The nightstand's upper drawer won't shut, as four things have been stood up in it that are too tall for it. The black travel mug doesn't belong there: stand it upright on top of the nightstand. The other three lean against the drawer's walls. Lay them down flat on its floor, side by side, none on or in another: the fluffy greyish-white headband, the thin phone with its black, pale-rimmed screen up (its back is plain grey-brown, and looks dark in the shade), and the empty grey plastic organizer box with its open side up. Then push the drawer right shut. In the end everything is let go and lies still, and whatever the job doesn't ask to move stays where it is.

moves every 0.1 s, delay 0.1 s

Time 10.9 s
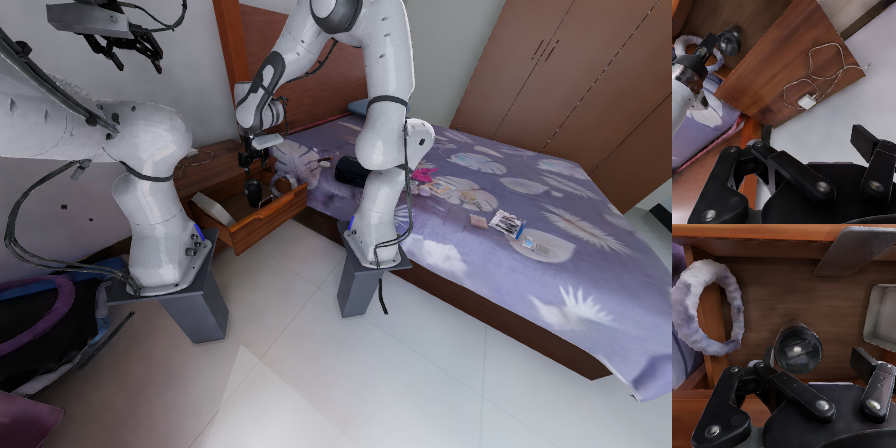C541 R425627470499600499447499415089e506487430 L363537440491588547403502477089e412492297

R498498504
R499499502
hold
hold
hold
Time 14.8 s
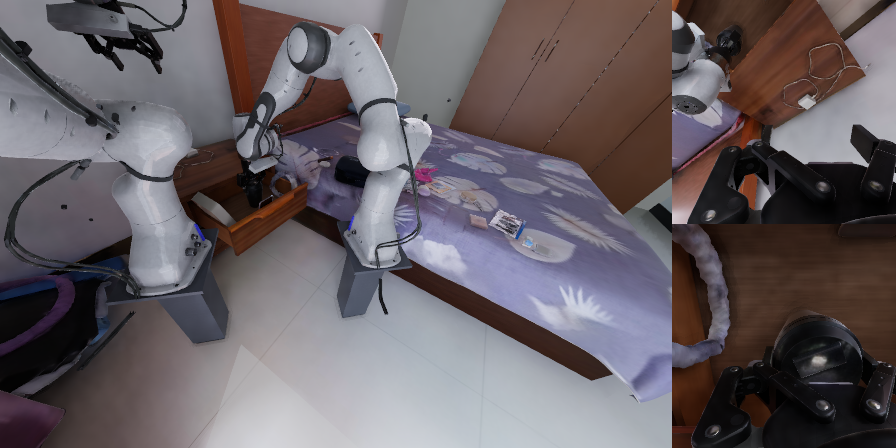C541 R417655476499600501447501415089e492509439 L363537440491588547403502477089e412492297

hold
hold
hold
R501499499499499499460
R501499499499499499460
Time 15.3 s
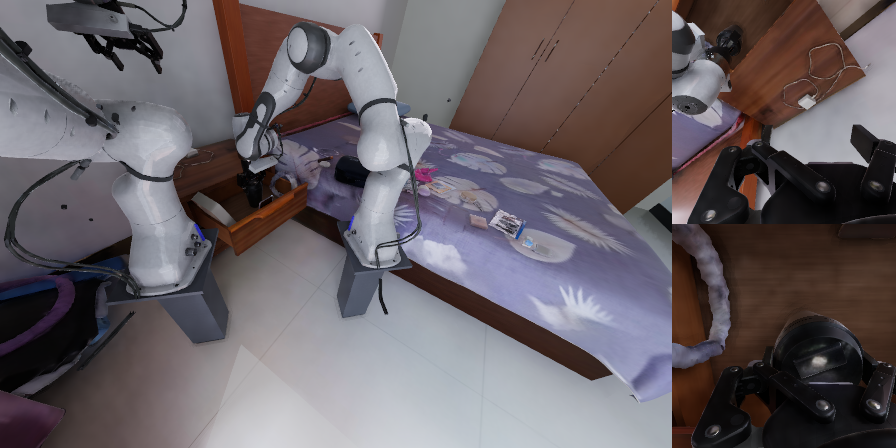C541 R417655476500600501447501415087e492509439 L363537440491588547403502477089e412492297

R501500499499500500460
R500500499499500500460
R500500499499500500460
hold
hold
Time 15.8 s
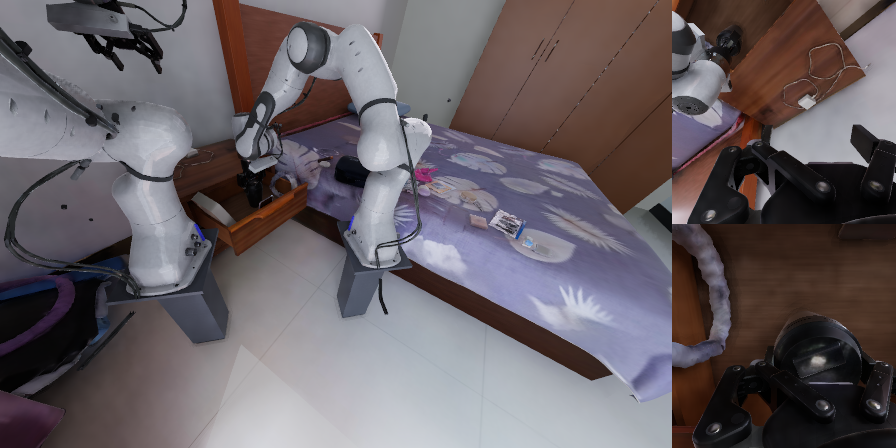C541 R417655476501600501447501415086e492509439 L363537440491588547403502477089e412492297

hold
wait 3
R500493499
R501487499
R501477498
R502467497
